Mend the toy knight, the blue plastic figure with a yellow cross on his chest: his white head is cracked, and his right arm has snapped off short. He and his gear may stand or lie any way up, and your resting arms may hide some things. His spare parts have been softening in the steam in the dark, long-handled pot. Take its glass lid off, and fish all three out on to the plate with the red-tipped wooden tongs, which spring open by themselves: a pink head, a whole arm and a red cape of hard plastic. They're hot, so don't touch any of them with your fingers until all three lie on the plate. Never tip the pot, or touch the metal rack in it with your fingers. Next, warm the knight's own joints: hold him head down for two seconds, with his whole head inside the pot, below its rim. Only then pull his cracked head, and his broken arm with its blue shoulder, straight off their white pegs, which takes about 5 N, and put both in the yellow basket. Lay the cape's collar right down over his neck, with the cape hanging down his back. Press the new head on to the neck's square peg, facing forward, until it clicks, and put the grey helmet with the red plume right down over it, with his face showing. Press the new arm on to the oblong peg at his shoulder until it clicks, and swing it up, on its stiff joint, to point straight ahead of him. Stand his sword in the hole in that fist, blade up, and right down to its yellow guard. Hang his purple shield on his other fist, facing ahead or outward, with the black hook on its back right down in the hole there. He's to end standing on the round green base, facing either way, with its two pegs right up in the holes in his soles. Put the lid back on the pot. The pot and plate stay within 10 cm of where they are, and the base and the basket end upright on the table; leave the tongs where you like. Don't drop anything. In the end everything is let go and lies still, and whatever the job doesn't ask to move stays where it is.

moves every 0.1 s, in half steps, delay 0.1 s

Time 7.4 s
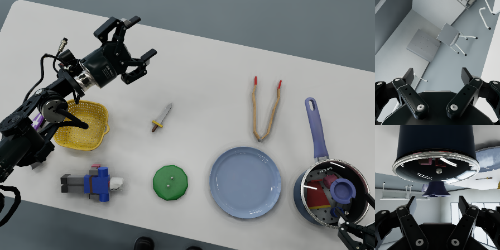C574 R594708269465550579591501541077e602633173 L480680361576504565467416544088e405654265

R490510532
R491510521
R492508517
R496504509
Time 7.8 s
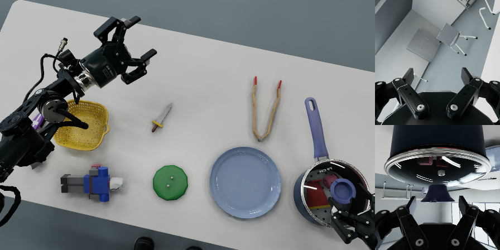C574 R592710275465550579592500540077e601638176 L480680361576504565467416544088e405654265

R497502503e504496507
Re503494505
hold
hold
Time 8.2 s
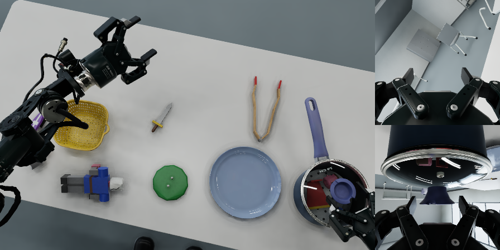C574 R591711275465550579592500540077e601638177 L480680361576504565467416544088e405654265

hold
hold
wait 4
R500500500500500500460
R500500500500500500460
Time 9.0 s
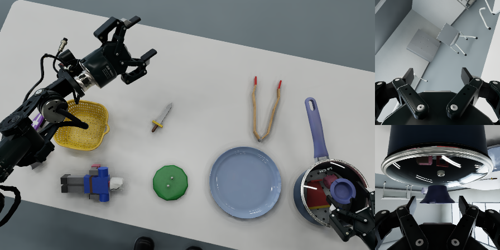C574 R591711276465550580592500540071e601638177 L480680361576504565467416544088e405654265

R500500500500500500460
R500500500500500500460
R500500500500500500460
R500500500500500500460
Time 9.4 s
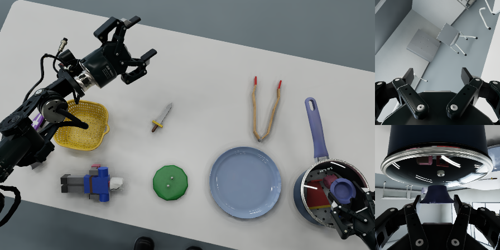C574 R591710276465550580592500540061e602638177 L480680361576504565467416544088e405654265

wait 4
R498474501
R499446502
R461446531499508498490
R424466555496514499490
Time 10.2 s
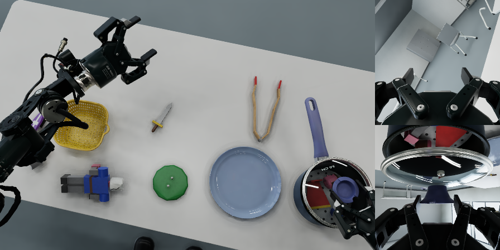C574 R590705277467550580592500538061e602635177 L480680361576504565467416544088e405654265

R386480569496510499490
R386490578495508495490
R381498581495506495490
R380502585497504495490
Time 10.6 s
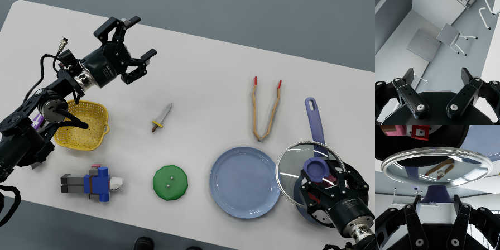C574 R572704289478558578596498529061e601641183 L480680361576504565467416544088e405654265

R380510587497502495490
R380514587497500495490
R385522588497498497490
R384528586499498498490
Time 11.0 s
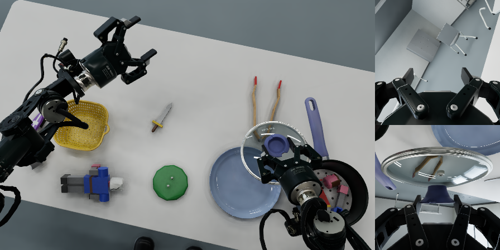C574 R552710305484563576596493527061e592659201 L480680361576504565467416544088e405654265

R392536584502498501490e428530604
R392542584503494505490e426516596
R406544589510494508490
R408546589518494514490
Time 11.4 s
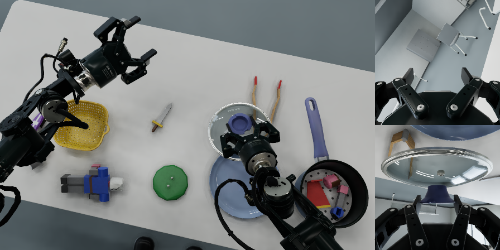C574 R532719321482562576596493528061e578667220 L480680361576504565467416544088e405654265

R428554564517494518490
R450558546517494518490
R475552523509498510490
R487544506
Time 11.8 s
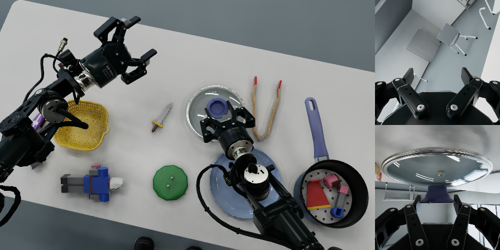C574 R520729333473550582595500532061e563671228 L480680361576504565467416544088e405654265

R490518503
R494504502
R496498501
R496498501
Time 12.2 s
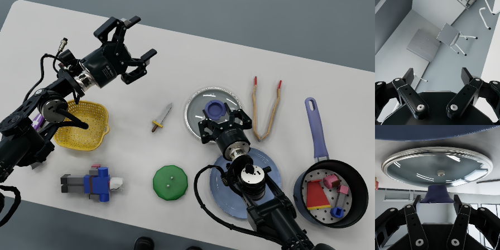C574 R520733334472550582595501531061e559671229 L480680361576504565467416544088e405654265

R496500501
R496500501
R496498499
hold
hold
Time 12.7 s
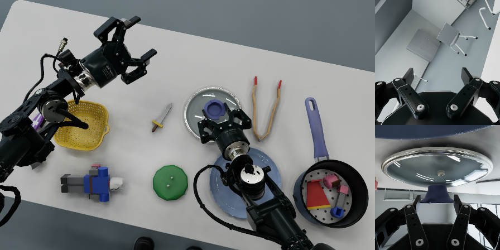C574 R519733334472549582595501532061e559671229 L480680361576504565467416544088e405654265

hold
hold
R502502501500500500514
R502500501500500500514
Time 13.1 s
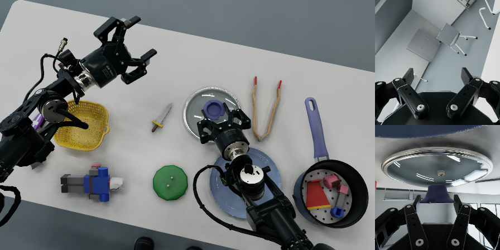C574 R519733334472549582595501532061e559671229 L480680361576504565467416544088e405654265

R500498500500500500512
hold
R502504499
R502504499
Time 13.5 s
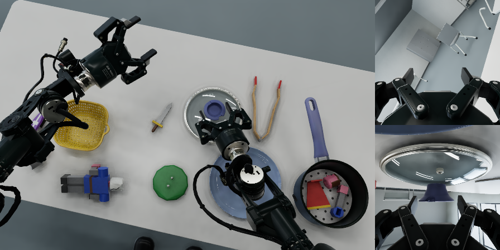C574 R519733334472549582595501532073e559671229 L480680361576504565467416544088e405654265

hold
hold
hold
hold
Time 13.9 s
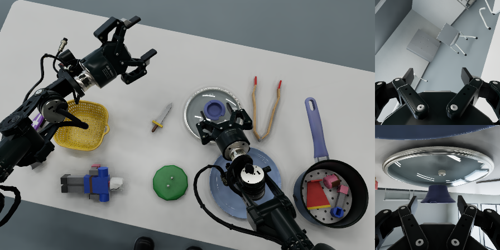C574 R519733334472549582595501532073e559671229 L480680361576504565467416544088e405654265

hold
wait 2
R508484475
R518470450
R543458437504488491500
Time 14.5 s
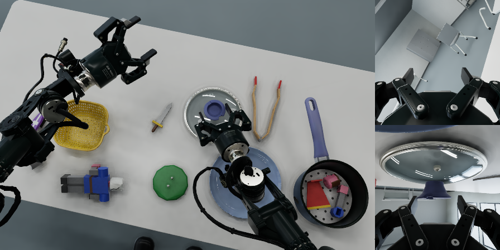C574 R519730331471549582595501532073e563671227 L480680361576504565467416544088e405654265

R559448435509478481500
R567456455518460460500
R563472471523444444500
R560486486522442436500
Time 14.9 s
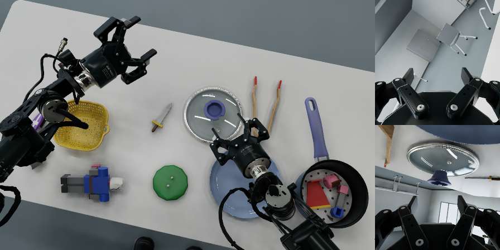C574 R527722320461548579583480553073e580665219 L480680361576504565467416544088e405654265

R552494493522444434500
R544504495521448432500
R543508497521450432500
R539510498521450430500
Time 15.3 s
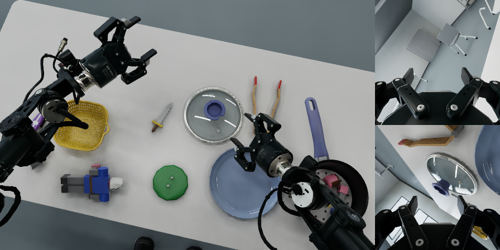C574 R535722317455556569536440572073e588654223 L480680361576504565467416544088e405654265

R540508502520452428500
R538506504520456426500
R537504509521460424500
R534504512521462424500
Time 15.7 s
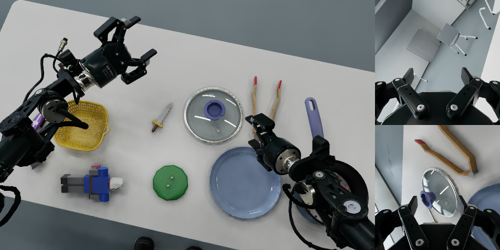C574 R542725317466568564475427564073e588645228 L480680361576504565467416544088e405654265

R533504514521462424500
R527508518523464424500
R526510520525468421500
R520522522527472421500
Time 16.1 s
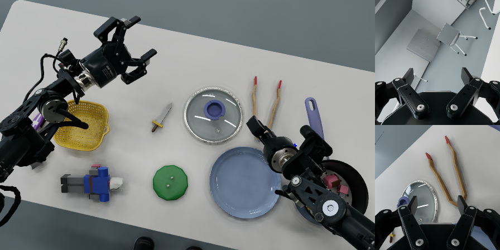C574 R550727320489571570424449540073e584641235 L480680361576504565467416544088e405654265

R515532525529476422500e435540536
R509548525527482431500e422568527
R501562518523488440500
R494542508512494468500
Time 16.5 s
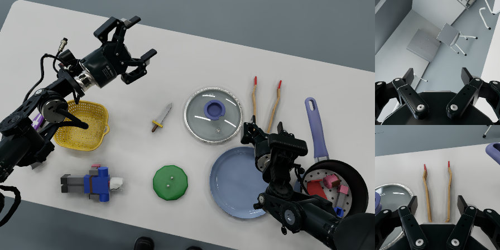C574 R555733326513554583402492521073e573647241 L480680361576504565467416544088e405654265

R487518499502498493500
hold
hold
hold
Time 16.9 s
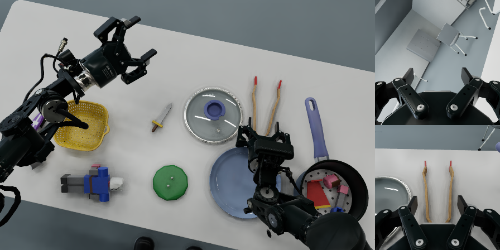C574 R554737326516550585402500519073e565654242 L480680361576504565467416544088e405654265

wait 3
R505508517
R508518537
R509518533
R504514522
R502512516
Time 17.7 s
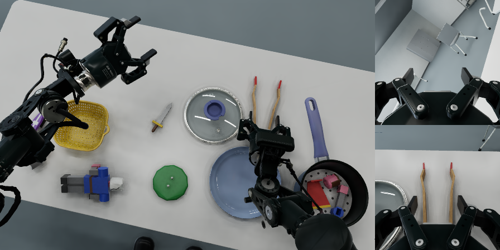C574 R555739332516550585402500519073e561657241 L480680361576504565467416544088e405654265

R501510512
R502508506
hold
hold
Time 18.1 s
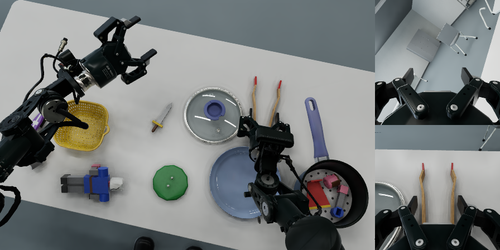C574 R556741334516550585402500519073e558660241 L480680361576504565467416544088e405654265

hold
hold
R499500498500500500474
R499500498500500500474
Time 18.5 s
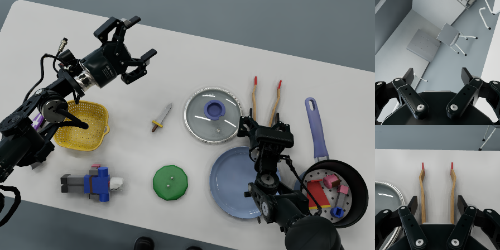C574 R556741334516550585402500519069e558660241 L480680361576504565467416544088e405654265

R502498499500500500483
hold
hold
hold
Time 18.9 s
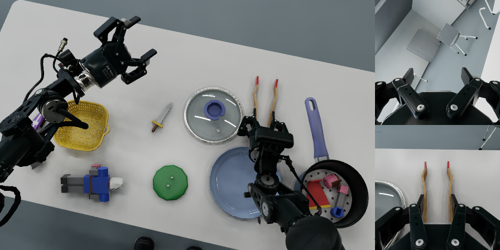C574 R556741334516550585402499519050e559659241 L480680361576504565467416544088e405654265

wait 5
R500476500
R500450500
R502410501501498502500
R503388497497498505500
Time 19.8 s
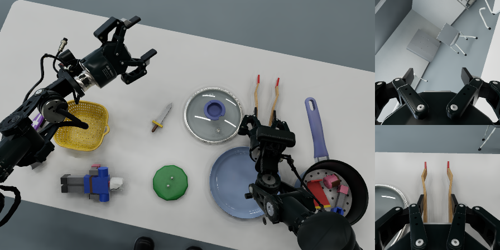C574 R555735333516551584402499519050e564652243 L480680361576504565467416544088e405654265

R506368490494498510500
R508360483490498515500
R511354479488498518500
R512352474487500520500
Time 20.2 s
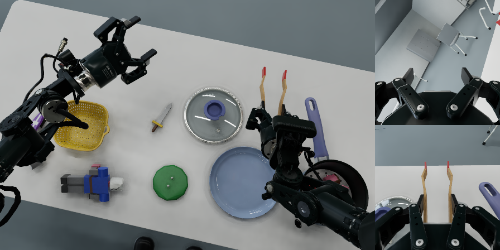C574 R556711329510559580402493517050e579630242 L480680361576504565467416544088e405654265

R510356468483500523500
R510358468484498525500
R509382479491498519500
R509408487495500514500
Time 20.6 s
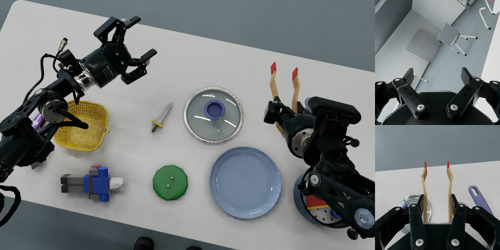C574 R557685322499570572404480518050e590610231 L480680361576504565467416544088e405654265

R502454493498500507500e503468481
R502480501e497480495
hold
R494500502
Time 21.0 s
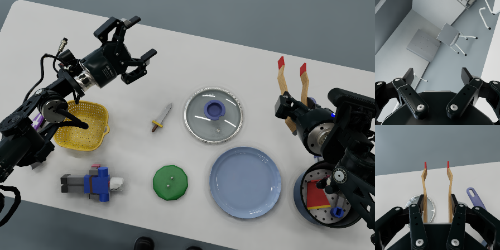C574 R558677320496571571405476519050e592604226 L480680361576504565467416544088e405654265

R494502500
R496502499
hold
hold
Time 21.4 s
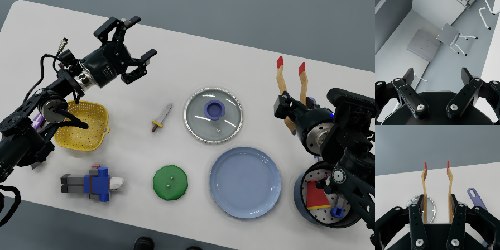C574 R558677320496571571405476519050e591603226 L480680361576504565467416544088e405654265

hold
R499502482490480470500
R501502465482462439500
R496494462482448432494
R496496462483444434494
R505500457483442436493e466450503
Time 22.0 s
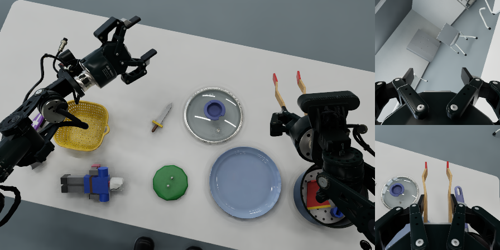C574 R558678313507578562402516491048e587597228 L480680361576504565467416544088e405654265

R506502453482440439495e467452498
R514504451478440440494
R520508449476442440495
R533512446472444441494
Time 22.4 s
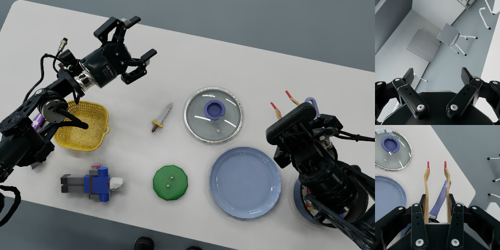C574 R561680303517582555431550448043e581590228 L480680361576504565467416544088e405654265

R539516442470446440495
R556518438463450439493
R567522433455454439494
R584524432445462448500e419464523
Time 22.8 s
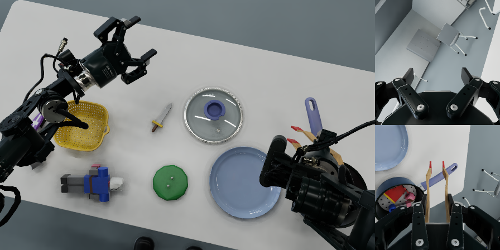C574 R571685290534583544481552416038e574584230 L480680361576504565467416544088e405654265

R589526431435468457500e413476531
R577516449435474472500
R560518459437482488500
R533510483465492495500
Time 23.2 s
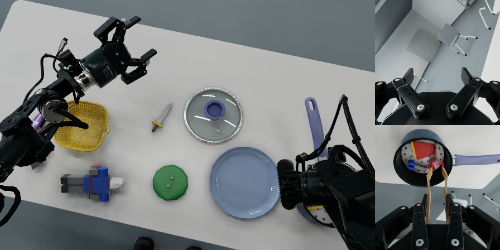C574 R586690276547587513510509401037e561581235 L480680361576504565467416544088e405654265

R512504499491498496500e480504511
Re485498504
R503498503
R501498504
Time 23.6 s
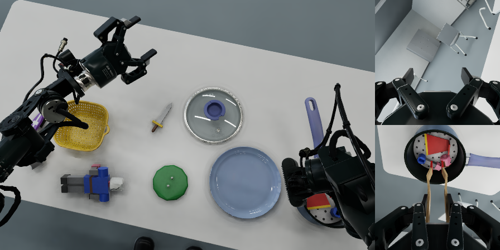C574 R589691275549587505512499401037e558583238 L480680361576504565467416544088e405654265

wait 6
R501526512502504501500
R500554525504508501500
R495572522502506499500e481558546
R489574520e474560544
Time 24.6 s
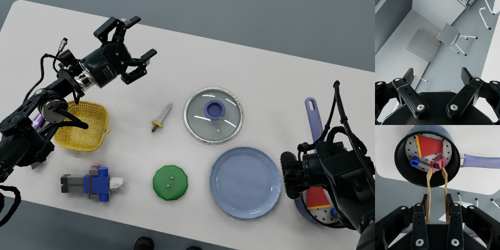C574 R589697279549587506509502400037e558588242 L480680361576504565467416544088e405654265

R489558513
R490546509
R491536506
R493532506
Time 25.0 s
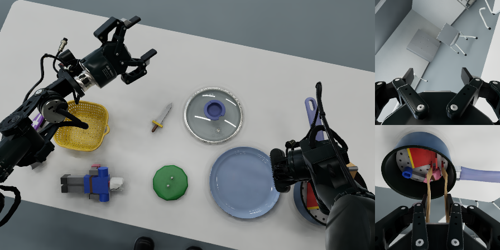C574 R587708282549587506509502400037e554597248 L480680361576504565467416544088e405654265

R496520501
R498508499
R497506495499500502463
R497506495499500502463
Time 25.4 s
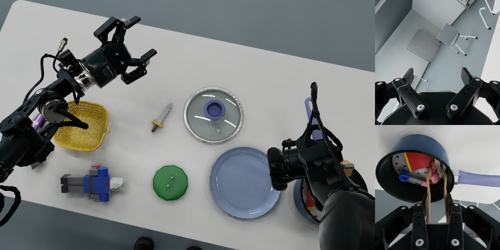C574 R587710284550587506509502400034e554600249 L480680361576504565467416544088e405654265

R497506495498502501470
R497506495498502501470
R497504495498500501470
R497504495
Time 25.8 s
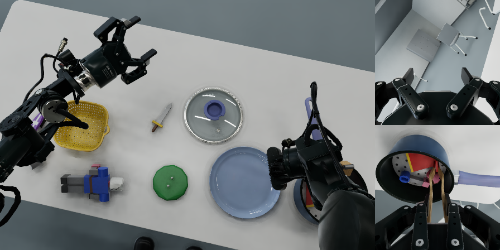C574 R587710284550587506508502400030e554600249 L480680361576504565467416544088e405654265

R498504494
R498504494
R497504495
R497504495
R498504494
R498504494
R498504494
R498504494
R499504496
R499504496
R499504496
R499504496
R501488489
R506470484
R517442479
R524424479
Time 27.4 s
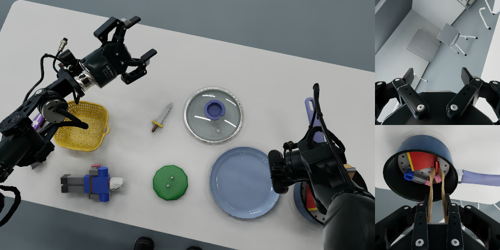C574 R587707281549587505509501400030e554596247 L480680361576504565467416544088e405654265

R524424479
R520428480
R511456489e486464477
R506482500e484486494
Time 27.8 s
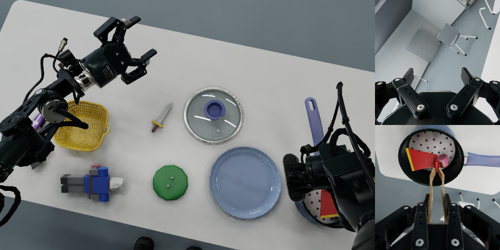C574 R591694276549587505508501400030e556585241 L480680361576504565467416544088e405654265

R503496503
R502498501
R502498501
R502498501
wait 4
R472482487509524510490
R443464474517546518490
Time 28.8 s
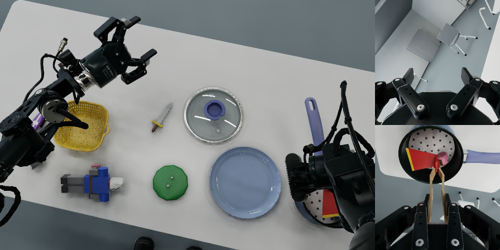C574 R590692276548587504505502400030e554583239 L480680361576504565467416544088e405654265

R424460477525562524490
R418466478529572525490
R425478489529574525490e514476467
R433488495529574523490e512482474
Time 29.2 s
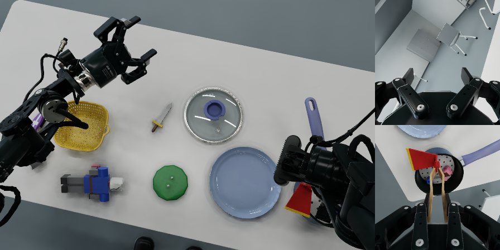C574 R575686271534594501457516411030e557577232 L480680361576504565467416544088e405654265

R445498502528576520490
R451504501526576520490
R461508502524578519490
R470510504519578518490
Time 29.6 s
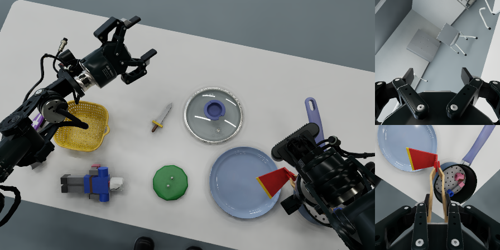C574 R563686271520598504413519454030e557575229 L480680361576504565467416544088e405654265

R476512502515578517490
R476512502515578517490
R480512501511580518490
R481512499507580519490
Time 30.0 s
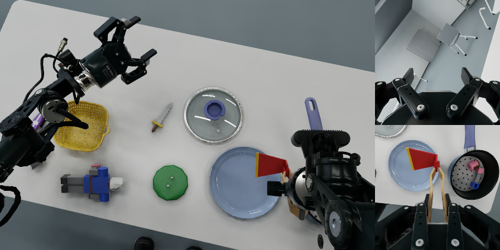C574 R556689271508599507401507514030e553574230 L480680361576504565467416544088e405654265

R481516497503580520490
R480520493500580523490
R480524493496578526490e529514509
R478526493495578526490e541518508
